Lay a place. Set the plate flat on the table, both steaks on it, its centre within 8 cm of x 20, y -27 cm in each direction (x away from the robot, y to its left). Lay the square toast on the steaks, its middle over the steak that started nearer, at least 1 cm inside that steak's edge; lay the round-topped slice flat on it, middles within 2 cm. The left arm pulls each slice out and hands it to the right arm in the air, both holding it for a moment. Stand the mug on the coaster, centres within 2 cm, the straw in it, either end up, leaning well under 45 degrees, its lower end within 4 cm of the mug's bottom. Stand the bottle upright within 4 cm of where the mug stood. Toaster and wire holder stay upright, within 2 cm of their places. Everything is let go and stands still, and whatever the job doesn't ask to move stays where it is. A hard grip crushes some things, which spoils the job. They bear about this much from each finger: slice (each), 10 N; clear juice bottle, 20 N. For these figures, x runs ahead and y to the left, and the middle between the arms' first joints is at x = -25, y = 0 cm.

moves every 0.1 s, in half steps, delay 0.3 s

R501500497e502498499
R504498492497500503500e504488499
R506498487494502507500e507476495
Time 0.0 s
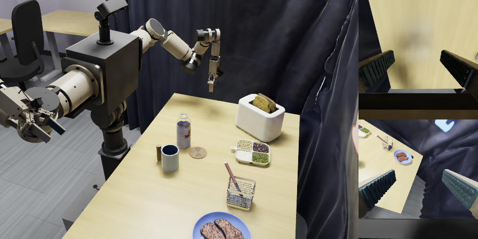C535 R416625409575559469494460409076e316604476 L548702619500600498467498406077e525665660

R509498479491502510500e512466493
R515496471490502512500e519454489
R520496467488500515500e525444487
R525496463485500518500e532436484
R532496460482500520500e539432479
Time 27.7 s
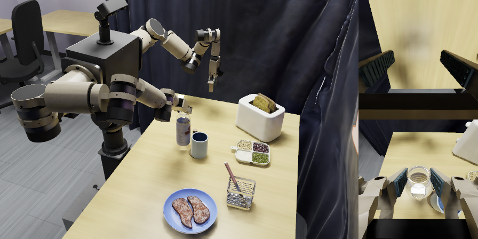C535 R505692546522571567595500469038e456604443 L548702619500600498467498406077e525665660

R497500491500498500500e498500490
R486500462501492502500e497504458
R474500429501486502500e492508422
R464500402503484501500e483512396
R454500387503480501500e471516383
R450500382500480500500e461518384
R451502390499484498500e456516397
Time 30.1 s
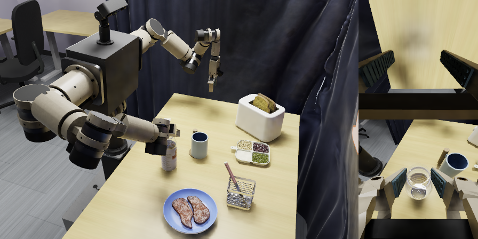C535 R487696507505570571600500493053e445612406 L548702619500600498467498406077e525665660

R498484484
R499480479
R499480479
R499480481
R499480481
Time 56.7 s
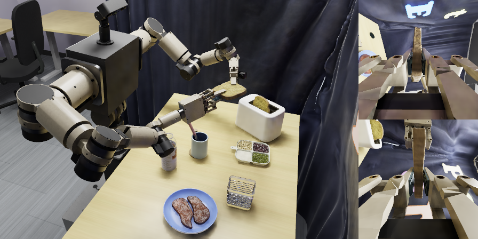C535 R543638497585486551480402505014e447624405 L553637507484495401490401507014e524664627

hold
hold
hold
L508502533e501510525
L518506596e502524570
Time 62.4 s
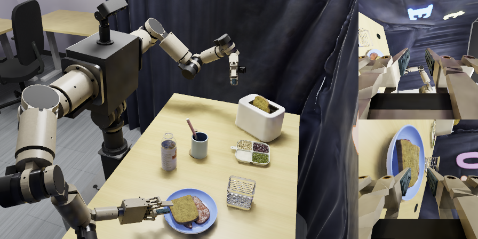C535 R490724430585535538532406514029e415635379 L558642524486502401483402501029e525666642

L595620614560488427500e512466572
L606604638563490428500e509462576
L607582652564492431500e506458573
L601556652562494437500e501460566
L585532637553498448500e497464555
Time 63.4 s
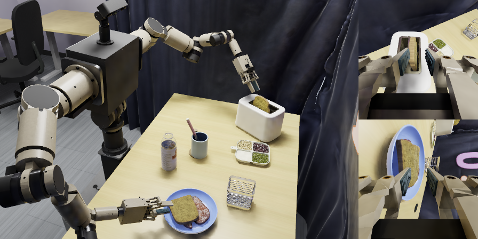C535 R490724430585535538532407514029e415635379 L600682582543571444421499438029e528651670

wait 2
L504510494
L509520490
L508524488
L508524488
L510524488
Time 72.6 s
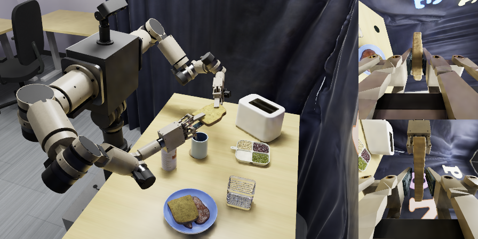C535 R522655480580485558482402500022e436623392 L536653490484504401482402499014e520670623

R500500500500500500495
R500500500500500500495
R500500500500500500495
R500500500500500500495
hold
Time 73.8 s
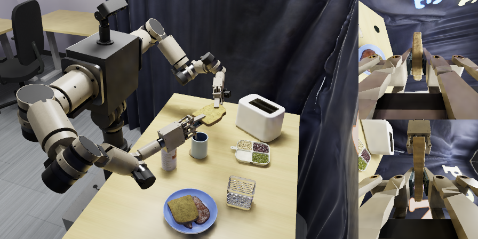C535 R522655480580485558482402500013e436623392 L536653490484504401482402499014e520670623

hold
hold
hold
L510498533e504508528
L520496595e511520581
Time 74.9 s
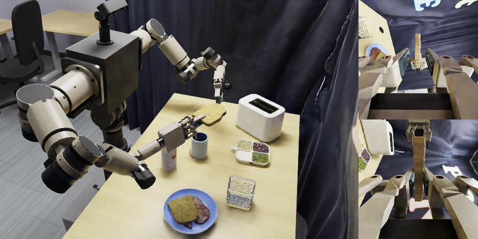C535 R522655480580485558482402500013e435624392 L538652506484504401482402499029e522673637

R497540474496504508500e493508492
R482638406489512528500e468518471
R445734333482522549500e442528453
R395770296480528561500e425528447
R426654380490516536500e455514470
R421620401492512531500e460510479
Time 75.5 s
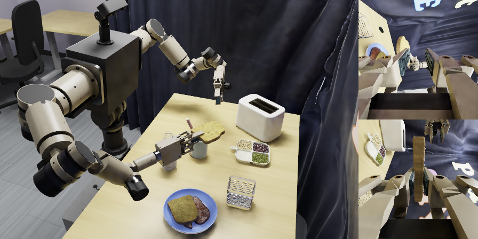C535 R517683460586506551502400509013e430626388 L538653506484504401482402499029e522673637

R413618402493512533500e460508479
R452558452495508517500e479504489
R491510493
hold
hold
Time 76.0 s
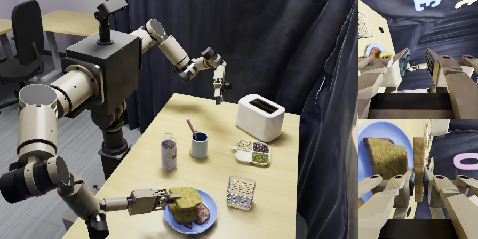C535 R497717433585536538533407515013e419630380 L538653506484504401482402499029e522673637

hold
R500512500
R500524500
R500528500
R500522500
R500514500
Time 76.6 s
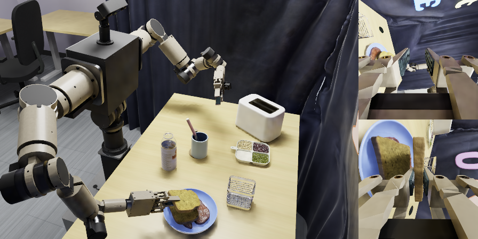C535 R497720433585536538533407515013e419631381 L538653506484504401482402499029e522673637

R500510500
R500506500500500500511
R498502501500500500511
R498500501500500500508
hold
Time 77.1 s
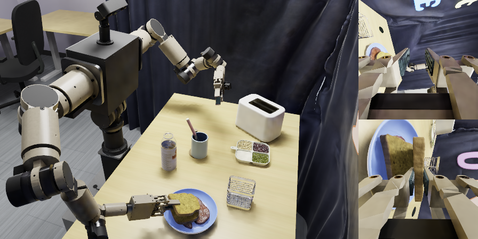C535 R497723433585536538533407515015e420635381 L538653506484504401482402499029e522673637

R490500495
R479500491
R474500488
R474500488
R474502488
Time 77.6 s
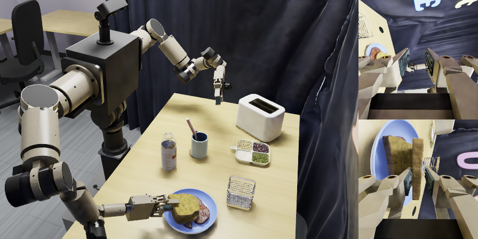C535 R494723432585536538533407515022e419635381 L538653506484504401482402499029e522673637

R483502494
R485492495500500500533
R482484492500500500533
R481482490500500500523
R481482490500500500506
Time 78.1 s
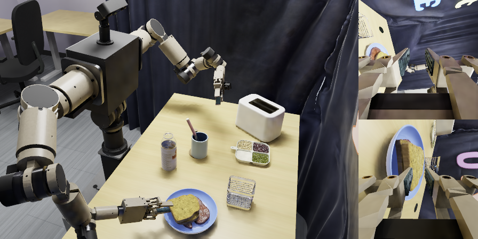C535 R489723430585536538533407514032e416633379 L538653506484504401482402499029e522673637

R486484492
R485484493
R482482492
R481482490
R481482490
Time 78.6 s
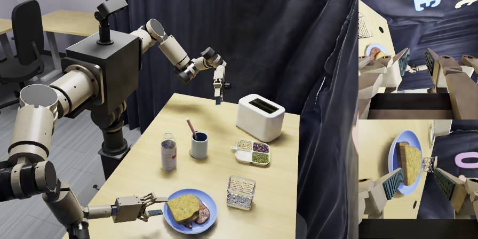C535 R484718427585536538533407515055e411629377 L538653506484504401482402499029e522673637

R485486493
R492492496
hold
hold
hold
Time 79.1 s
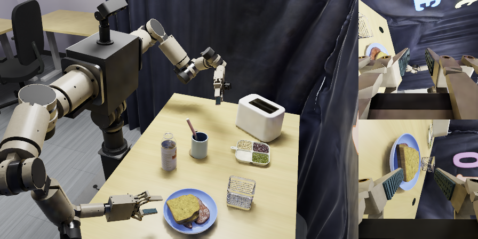C535 R480714426585536538533407515055e407625376 L538653506484504401482402499029e522673637

hold
hold
hold
hold
hold
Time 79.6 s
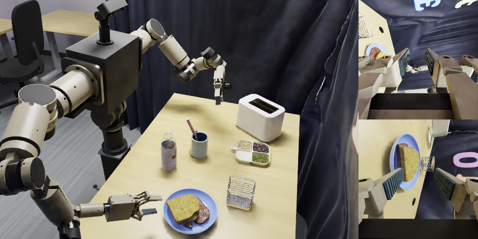C535 R480714426585536538533407515055e406625376 L538653506484504401482402499029e522673637

hold
hold
hold
hold
hold
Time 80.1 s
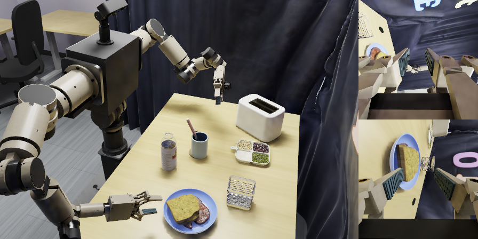C535 R480714426585536538533407514055e406625376 L538653506484504401482402499029e522673637

done
